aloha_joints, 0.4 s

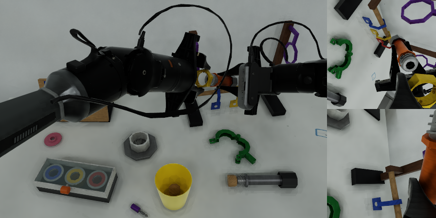R joints 8 119 -80 -92 -41 11, 500 -94 166, 54 72 -42, 66 -6 75, 22. L joints -35 105 -86 -14 21 -83, 428 -29 237, 61 -54 -58, 52 -27 81, 38. Camera 10 33 579, 70 2 -71, -1 -100 -4
[-0.608, 1.836, -1.500, -0.246, 0.370, -1.447, 0.38, 0.138, 2.075, -1.390, -1.610, -0.721, 0.196, 0.22]

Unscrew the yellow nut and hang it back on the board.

[-0.562, 1.809, -1.398, -0.165, 0.290, -1.346, 0.00, 0.148, 2.064, -1.284, -1.330, -0.721, -0.057, 0.00]
